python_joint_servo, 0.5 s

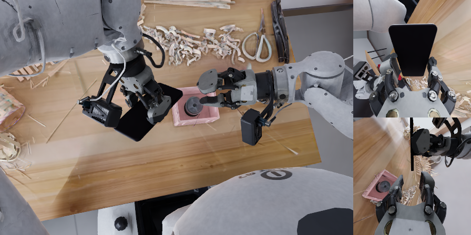R joints -76 -41 56 -116 -120 -37 -30, 300 -17 186, 9 94 -33, 61 21 77, 44. L joints -22 -66 44 -87 127 16 69, 284 105 173, -61 -22 -76, 53 60 -60, 72. Camera 170 173 844, 13 -18 -97, -17 -97 16
right.servo_j([-1.320, -0.711, 0.971, -2.022, -2.101, -0.644, -0.516])
right.gripper.move(0.044)
left.servo_j([-0.376, -1.159, 0.769, -1.516, 2.210, 0.283, 1.210])
left.gripper.move(0.072)

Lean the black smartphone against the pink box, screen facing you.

right.servo_j([-1.295, -0.806, 0.902, -1.979, -2.165, -0.619, -0.478])
right.gripper.move(0.035)
left.gripper.move(0.031)
